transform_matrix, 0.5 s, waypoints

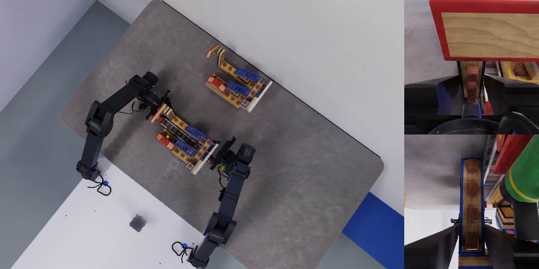R 425 -51 100, 1 87 -50, -100 0 0, 33. L 426 179 53, -1 -87 -49, -100 1 0, 32. Camera 296 -116 1526, 10 9 -99, 61 -79 -1
right matrix: 0.002 -1.000 0.005 0.425 -0.499 0.004 0.866 -0.051 -0.866 -0.004 -0.499 0.100; gripper: 0.033
left matrix: -0.006 -1.000 -0.010 0.426 -0.487 0.012 -0.873 0.179 0.873 -0.001 -0.487 0.053; gripper: 0.032

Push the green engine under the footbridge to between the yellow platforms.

right matrix: 0.001 -1.000 0.002 0.425 -0.494 0.002 0.869 -0.050 -0.869 -0.002 -0.494 0.102; gripper: 0.049
left matrix: -0.007 -1.000 -0.012 0.426 -0.496 0.013 -0.868 0.180 0.868 0.000 -0.496 0.052; gripper: 0.045
